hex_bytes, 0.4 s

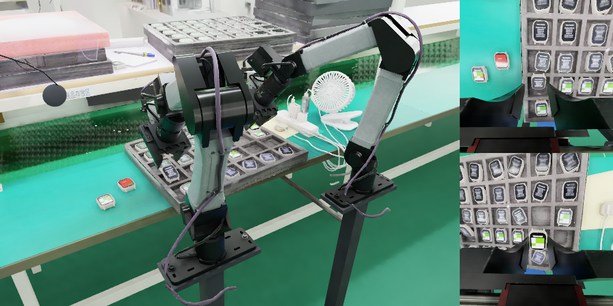R 68 478 997, -45 76 46, 81 13 58, 39. L -170 502 826, -36 78 51, 80 -2 60, 51. Camera 584, 0 50 86, 100 0 0

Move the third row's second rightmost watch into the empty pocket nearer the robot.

7A481B86B7DB7967F4B157FF806803800800800680
